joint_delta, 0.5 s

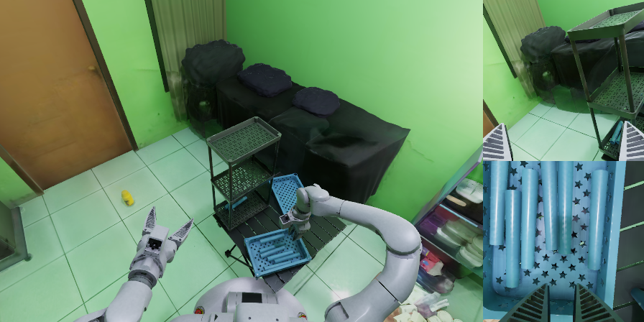R joints 87 -43 -139 -115 39 -27 63, 453 -183 91, 0 1 -100, 92 39 0, 26. L joints 137 50 -168 -142 -167 65 39, 290 291 486, 94 -1 -34, -11 -96 -27, 119. Camera -125 59 1187, 70 2 -72, 5 -100 2

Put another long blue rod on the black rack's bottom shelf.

R553479457435513481477501
